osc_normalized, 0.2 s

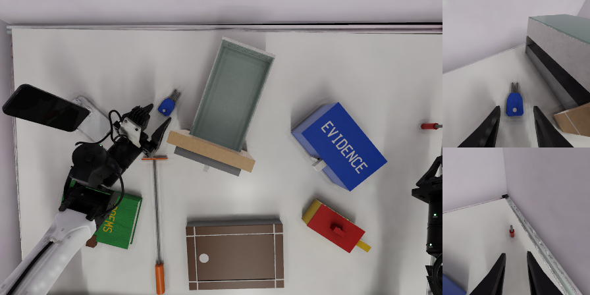R 461 -464 102, 79 -39 -47, -44 -90 1, 34. L 568 172 42, 72 -54 -43, -60 -80 -1, 50. Camera 537 8 599, -8 2 -100, 0 -100 -2

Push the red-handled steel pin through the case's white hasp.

[0.010, -0.050, -0.173, -0.008, -0.022, 0.037, 0.28, 0.000, 0.000, 0.000, 0.000, 0.000, 0.000, -0.07]
